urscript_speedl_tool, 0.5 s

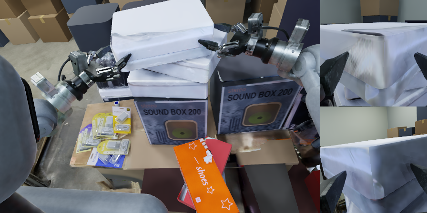R 83 339 561, -84 -11 53, 54 0 84, 88. L -174 336 531, 69 -11 72, 72 1 -69, 88. Camera 921, -12 75 65, 99 16 0

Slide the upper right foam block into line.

speedl(in_tool([-0.038, -0.001, -0.022, 0.01, -0.05, -0.01]), a=5) # right
rq_move(0) # right
speedl(in_tool([-0.044, -0.004, -0.019, 0.01, -0.05, -0.02]), a=5) # left
rq_move(0) # left
